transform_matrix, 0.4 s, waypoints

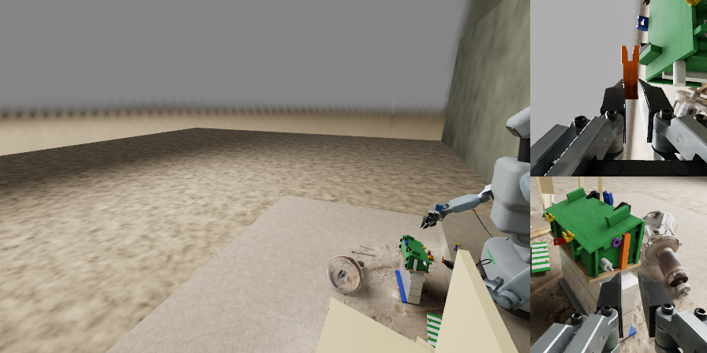R 383 -228 331, 45 86 -23, 89 -43 13, 15. L 299 230 349, 83 -56 7, 1 -12 -99, 11. Camera 602 1836 1219, 44 -86 -28, -89 -45 0
right matrix: -0.014 0.892 0.452 0.383 0.260 -0.433 0.863 -0.228 0.966 0.130 -0.226 0.331; gripper: 0.015
left matrix: -0.565 0.009 0.825 0.299 -0.820 -0.115 -0.560 0.230 0.090 -0.993 0.072 0.349; gripper: 0.011

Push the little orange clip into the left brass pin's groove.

right gripper: 0.016
left matrix: -0.678 0.325 0.659 0.344 -0.670 0.097 -0.736 0.208 -0.303 -0.941 0.152 0.378; gripper: 0.000
